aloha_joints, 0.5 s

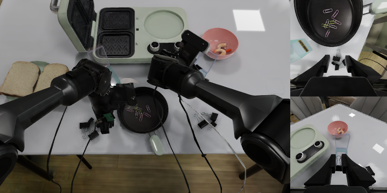R joints 40 116 -87 -52 67 107, 416 -132 122, 55 -47 -68, -67 -74 -3, 13. L joints -33 103 -67 -2 57 53, 281 121 60, -1 1 -100, -99 -14 1, 41. Camera 17 10 680, 47 0 -88, -1 -100 0
[-0.577, 1.804, -1.167, -0.035, 1.003, 0.923, 0.48, 0.696, 2.019, -1.513, -0.914, 1.174, 1.866, 0.15]

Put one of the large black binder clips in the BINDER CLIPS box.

[-0.577, 1.804, -1.167, -0.035, 1.003, 0.923, 0.48, 0.624, 2.100, -1.530, -0.879, 1.165, 1.872, 0.00]
